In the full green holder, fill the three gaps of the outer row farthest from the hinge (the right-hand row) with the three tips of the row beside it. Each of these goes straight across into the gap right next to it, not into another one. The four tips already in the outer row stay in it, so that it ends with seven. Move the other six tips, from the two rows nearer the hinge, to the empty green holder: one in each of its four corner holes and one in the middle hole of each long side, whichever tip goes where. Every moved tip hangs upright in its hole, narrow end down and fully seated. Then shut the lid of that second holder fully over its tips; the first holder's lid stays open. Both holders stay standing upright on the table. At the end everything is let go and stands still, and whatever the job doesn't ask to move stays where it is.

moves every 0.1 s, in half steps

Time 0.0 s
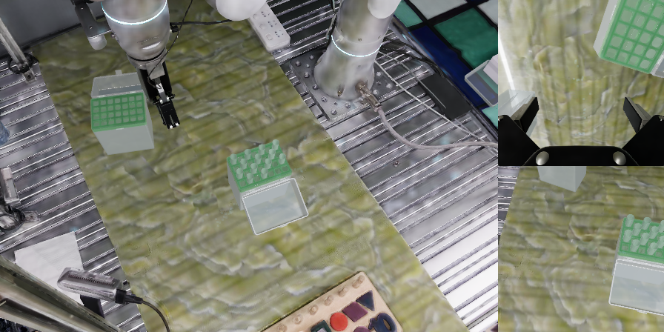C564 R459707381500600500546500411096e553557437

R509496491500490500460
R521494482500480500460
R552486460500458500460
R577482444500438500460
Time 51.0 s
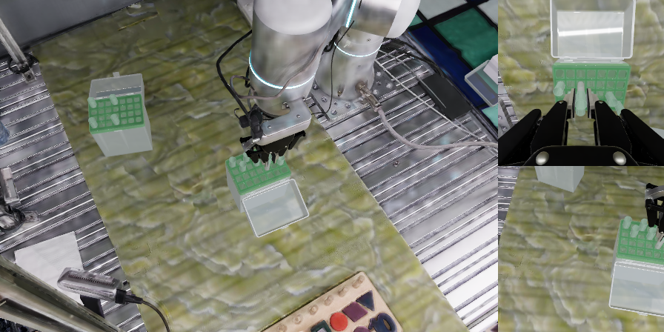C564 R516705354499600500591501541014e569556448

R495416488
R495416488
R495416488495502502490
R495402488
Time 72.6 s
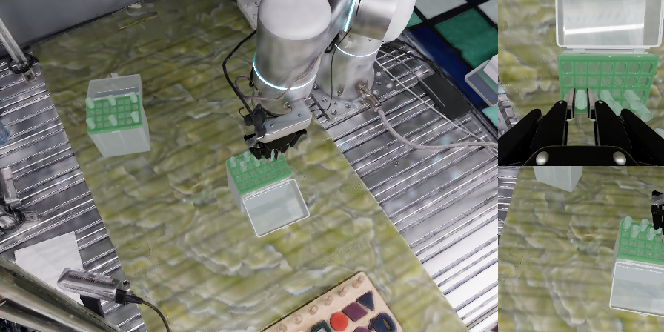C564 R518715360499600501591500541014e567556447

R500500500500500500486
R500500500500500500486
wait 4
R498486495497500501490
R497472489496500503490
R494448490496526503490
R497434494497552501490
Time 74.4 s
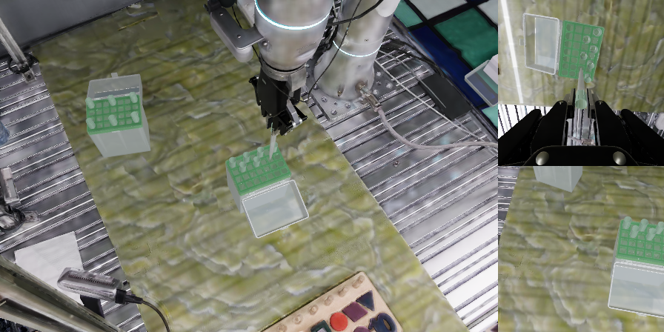C564 R517684360500600500549500413014e582559462

R492474523500532500490
R490494526500506500490
R497502521
R500504516
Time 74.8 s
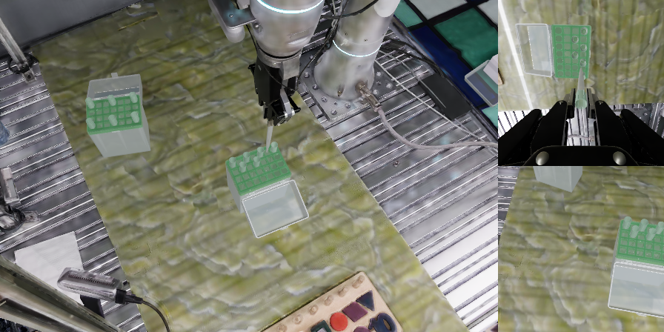C564 R515682363500600500542500409014e585559463

R502502508
R503502506
R503500506
R503500506
R500500504
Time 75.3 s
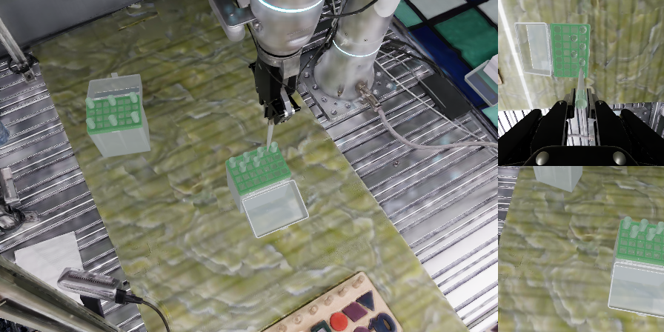C564 R516682364500600500542500409014e585560464

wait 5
R500506500
R500510500
R500516500
R499518497
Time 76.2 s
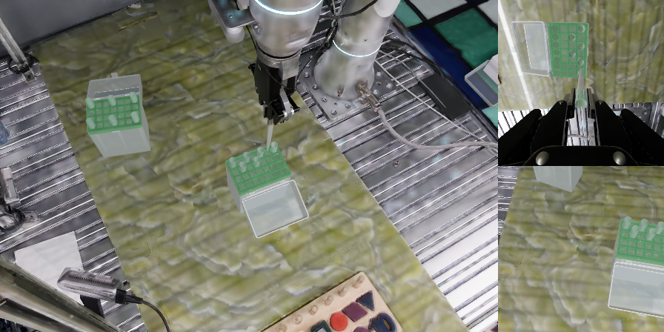C564 R516684364500600500541500409014e585559463

R500522500503500499490
R502524501
R503544502
R504564505503500499490
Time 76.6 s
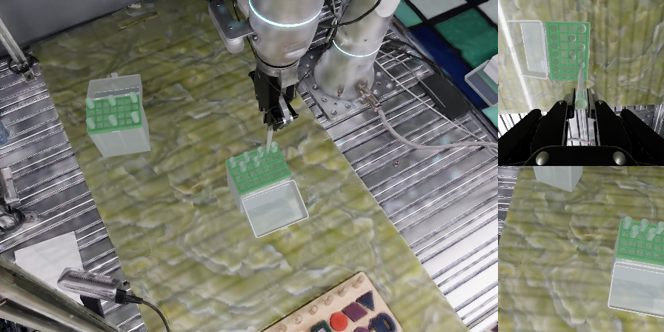C564 R516690364500600501541500409014e583559461

R506580510
R505584507
R505580507
R504576505501500498490
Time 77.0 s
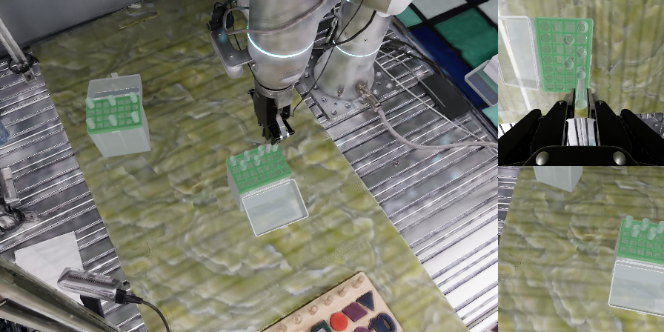C564 R516704364501600501541501409014e577557455

R503558502
R503542502500498500490
R499532497
R501530498
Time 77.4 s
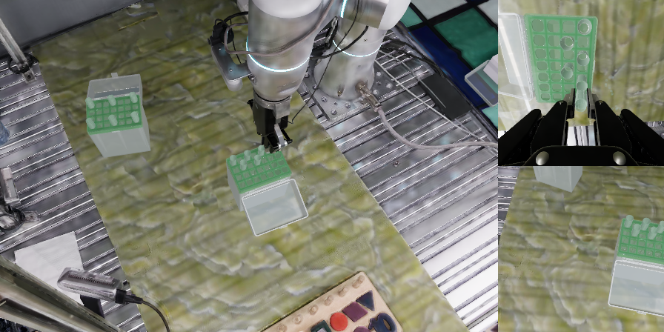C564 R516712365501600501541500409014e572556451

R502526497
R499522493499500502490
R499512493
R502506497
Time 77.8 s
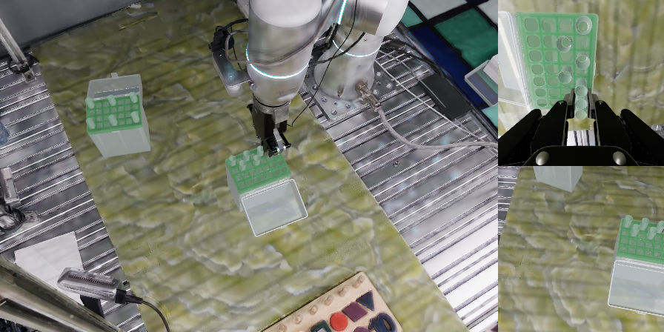C564 R516715365500600501540500408014e570556449

R501502494
R501502494
R501502494
R501502494
R501502494
R501502494
R501500494
R503500495
R503502495
R501502494
R501500494
R503500495500498500514
R503502495500498500508
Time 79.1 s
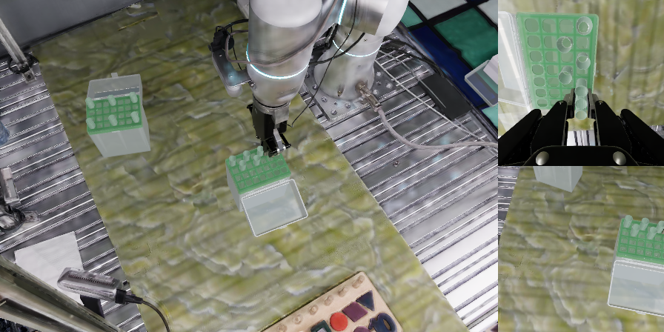C564 R516716364500600501540500409019e570556448

R503502495500498500508
R500500496
R497498496
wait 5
R498486495497500501500
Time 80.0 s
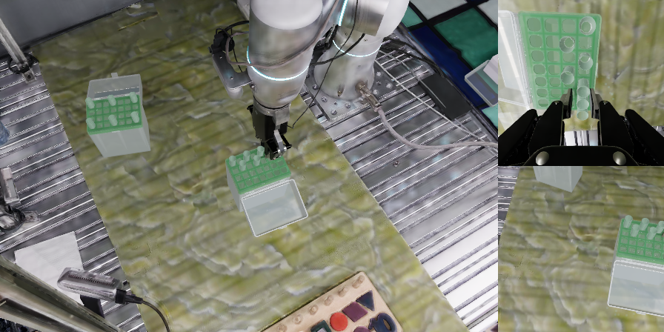C564 R516716364500600501541501409022e569556448

R494472490
R493454492499492502500
R492442493499484502500
R492456493500448500500
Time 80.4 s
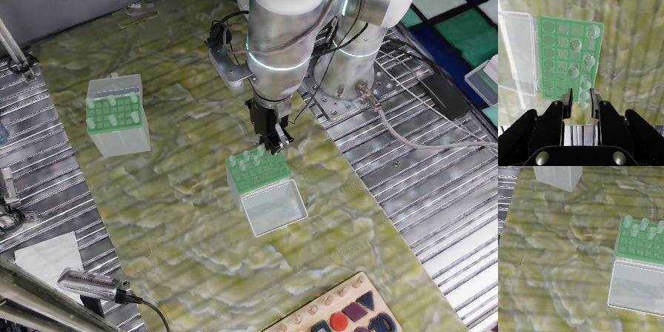C564 R515708362500600500555500416022e573556452

R492478493500412500500
R493496496501406498500
R490502497503406499500
R487502495503406499500
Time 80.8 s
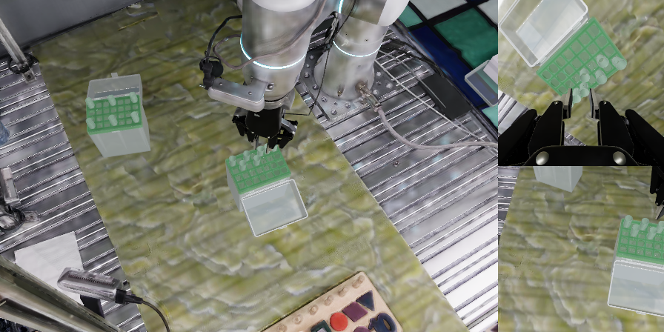C564 R512706361499600500597501476022e572556451

R489504496501406498500
R491506500501412498500
R493506501502420501500
R493512496502458501500
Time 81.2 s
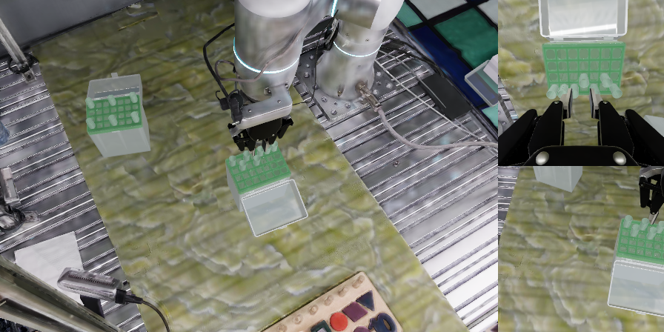C564 R510707360499600500593501538022e570556449

R492520493
R497516498
R499508502
hold
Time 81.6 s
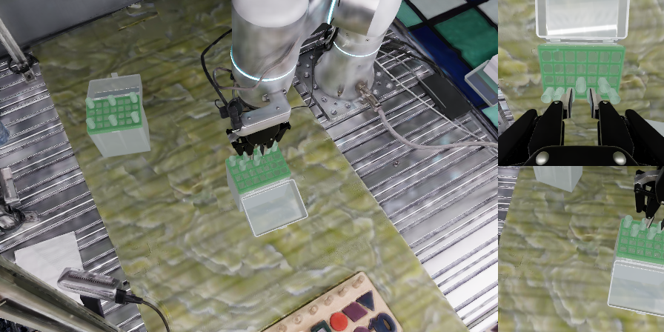C564 R509709359499600501592500539022e567556447

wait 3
R501506498500512500500
R505512496500522500500
R504524500501512498500
R505530503
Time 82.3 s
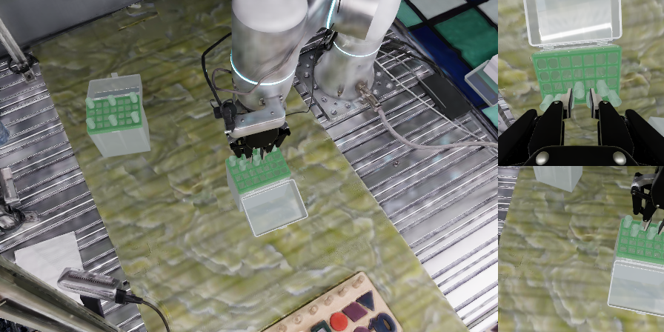C564 R509711358499600500595501530022e566556445

R503530504
R502526501500500500500
R502516501
R503510506
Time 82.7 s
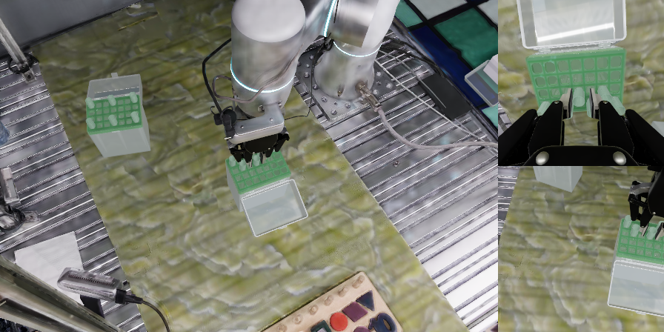C564 R509715357499600500595501530022e564556442

R503504504
hold
hold
R501500503500500500478
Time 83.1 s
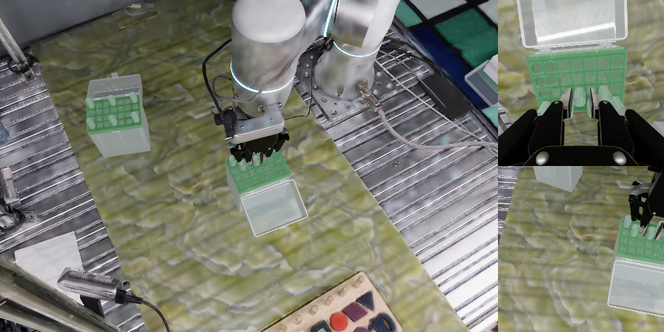C564 R509715358499600500595501530022e564556442

R501500503500500500478
R500500500500500500480
R500500500500500500486
R500500500500500500486
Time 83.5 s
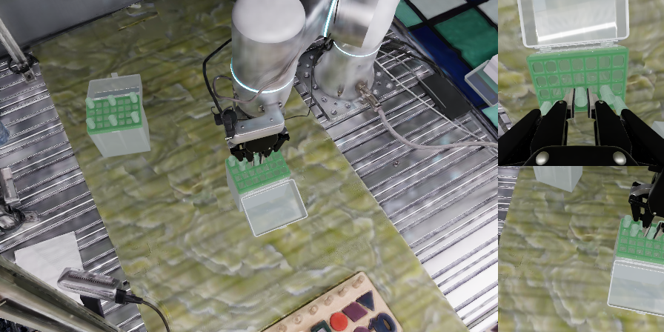C564 R509716358499600500595501530015e564556443

R500500500500500500486
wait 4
R498484495
R498470487496500503490
R497448485496528503490
R499434493497554501490
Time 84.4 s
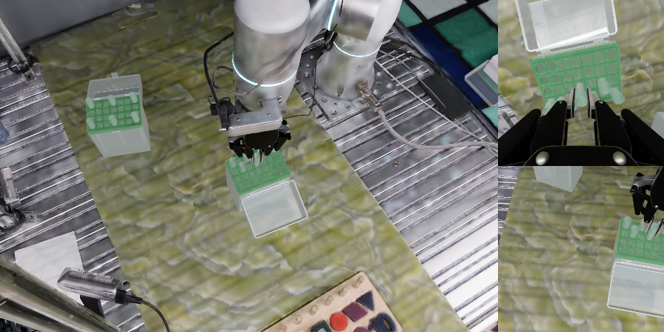C564 R509710357499600500599501515015e567556446

R496424491497574501490
R495422493497592501490
R495422493496594500490
R495422493496594500490
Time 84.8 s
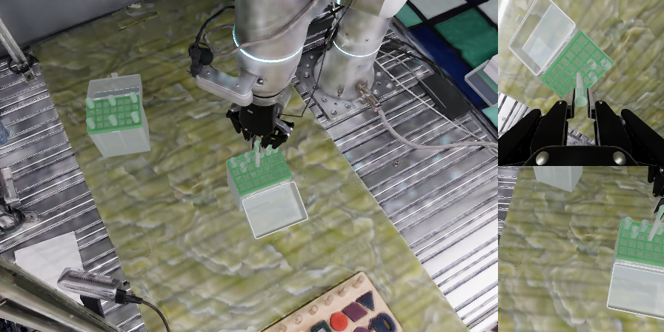C564 R510696357499600500585501448015e573556453

R495424497498594499490
R497426498498594499490
R494438506498574499490
R495452518500556500490
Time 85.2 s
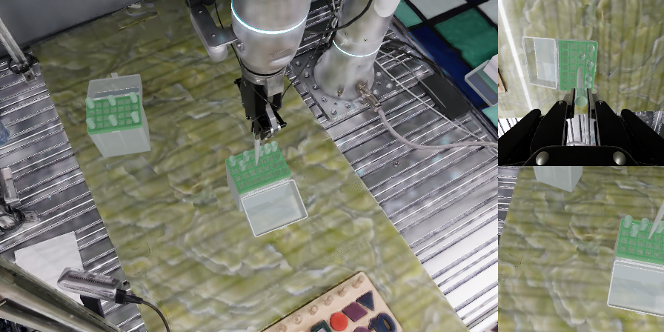C564 R509684358500600500537500407015e578557457

R493476526501530498490
R493494528
R494502522
R499504513
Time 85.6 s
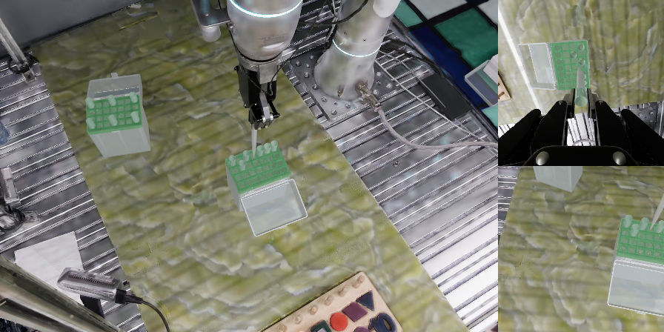C564 R508682361500600500531500405015e581558458

R502502508
R503502506
R502502505
R502502505
R502500505
hold
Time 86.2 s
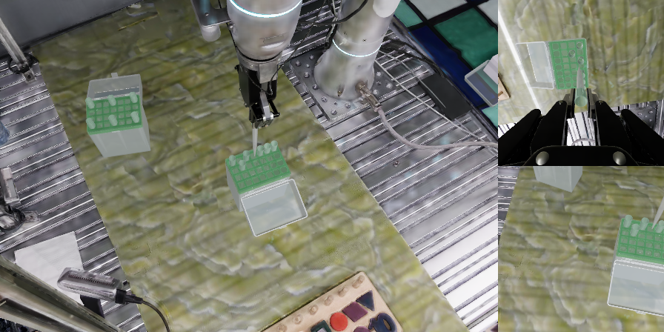C564 R508682362500600500530500405015e581558458

hold
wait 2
R498504503
R495508509
R498512508
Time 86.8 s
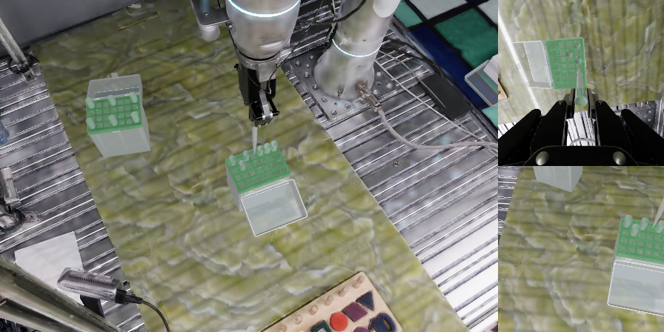C564 R508683363501600501531500405015e581558458

R496514503
R500518500
R502522501503500499490
R505542503
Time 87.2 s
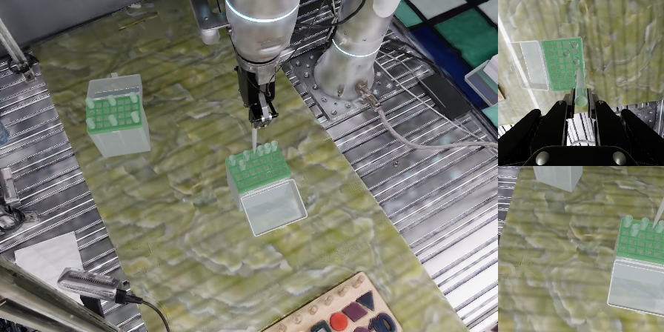C564 R508686364501600501530501405015e580558458

R506558501
R509576508
R508584507504500497490
R509586505
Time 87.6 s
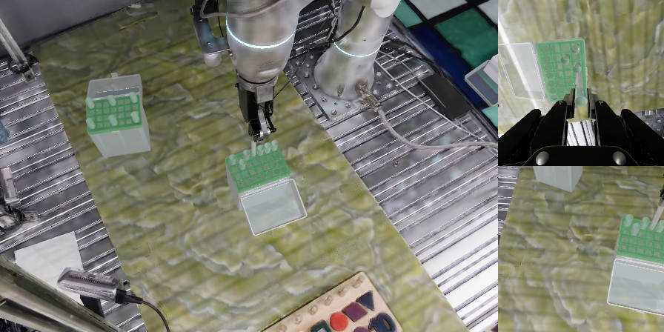C564 R508699363501600501529501404015e575557453

R506584501503500499490
R505564498
R507548499500498500490
R503534495
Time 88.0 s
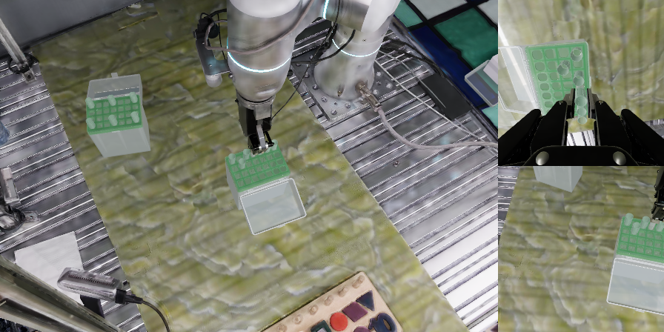C564 R508710363501600501529501404015e569556448

R505532498
R503528495
R500524491
R500514491
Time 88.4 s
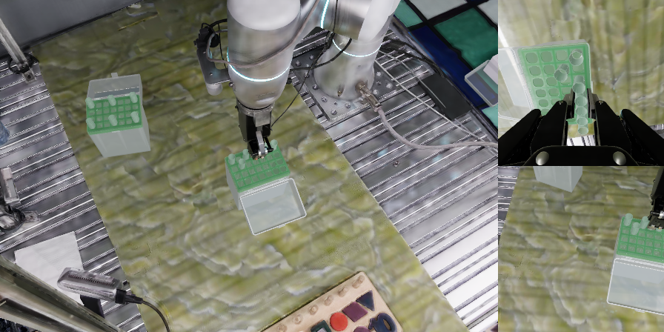C564 R508715363501600501529501404015e566556445

R503508495
R501502494
R500500496
R500500496
R501500494
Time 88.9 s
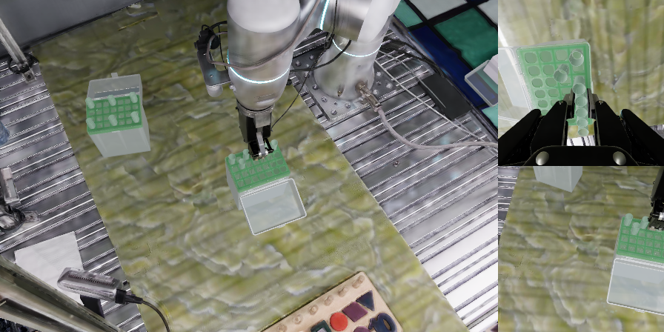C564 R508715363501600501529501404015e566556444

R500500496
hold
hold
hold
R501500498499498502514
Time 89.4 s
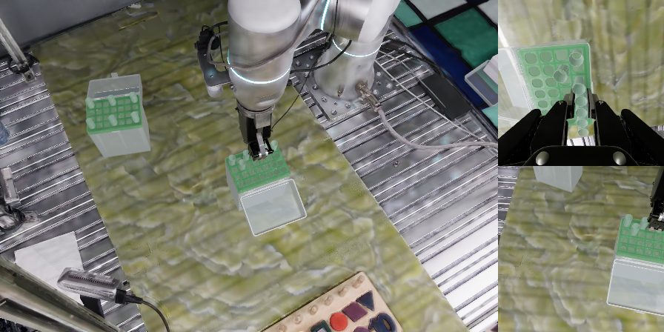C564 R508715362500600501530501404015e566556444

R501500498499498502508
R502500501500500500508
hold
hold
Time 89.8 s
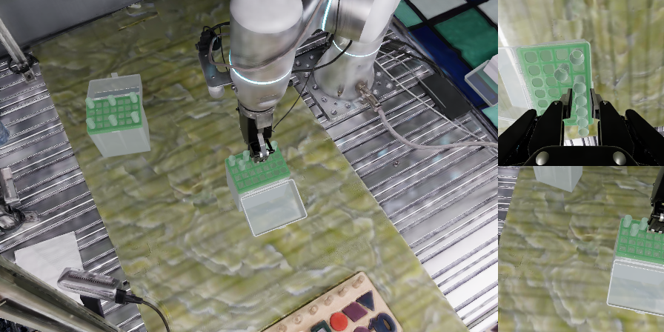C564 R509716362500600501530500405022e566556445

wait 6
R496486495497500501500
R493472492
R490454490499486502500
R489444487499472502500
